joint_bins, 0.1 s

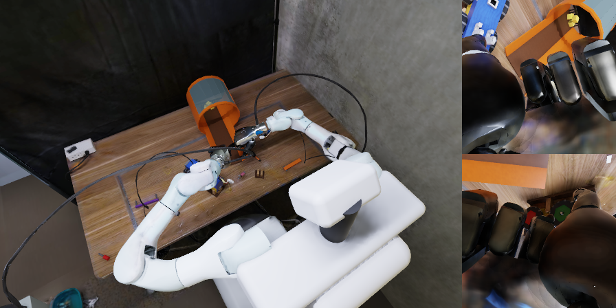R joints -24 -38 -32 -64 -33 64 19, 498 -61 111, -33 58 -74, -65 -71 -26, 40, tips 33 -133 245, 35 -184 245, 32 -137 143, 51 -142 133, 63 -143 118. L joints 19 70 40 -145 55 -32 -44, 440 93 248, 60 26 -76, 41 -91 1, 60, tips -48 131 237, -49 202 237, -17 148 143, 1 156 132, 19 160 122. Camera -127 333 1249, 48 -28 -83, -50 -86 0

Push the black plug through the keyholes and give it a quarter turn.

120 122 137 109 101 128 112 107 128 128 128 128 128 128 128 128 128 128 128 128 128 128 128 128 128 128 128 128 128 128 171 128 128 128 128 128 128 128 128 128 128 128 128 128 128 128
